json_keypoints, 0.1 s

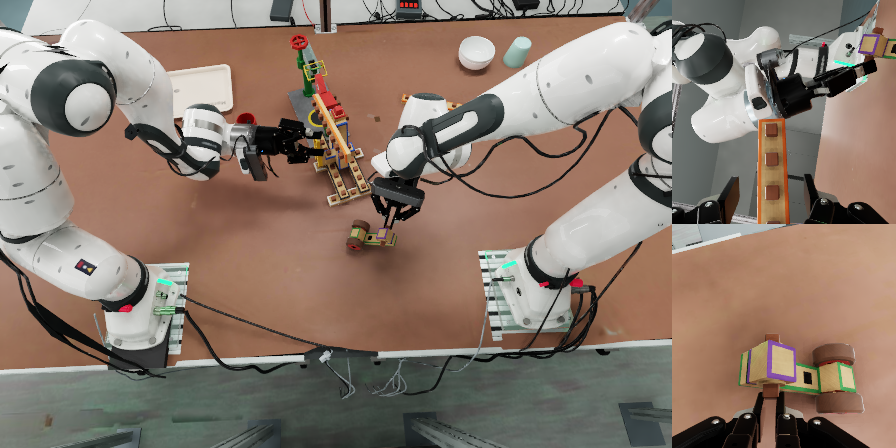R 132 -145 97, -46 18 -87, 38 92 -1, 13. L 312 30 221, -20 -98 9, -17 -5 -98, 58. Camera -257 11 1030, 39 -1 -92, -5 -100 -1
{"right": {"points": [187.2, -166.8, 201.5, 126.2, -159.9, 97.1, 138.8, -129.7, 96.9]}, "left": {"points": [335.6, 147.1, 210.2, 305.4, 27.8, 182.7, 318.9, 32.0, 259.1]}}

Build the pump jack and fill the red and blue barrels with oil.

{"right": {"points": [199.3, -141.2, 226.7, 140.6, -128.1, 122.4, 148.3, -109.4, 122.4]}, "left": {"points": [335.8, 147.3, 210.3, 305.6, 28.0, 182.9, 319.0, 32.2, 259.0]}}
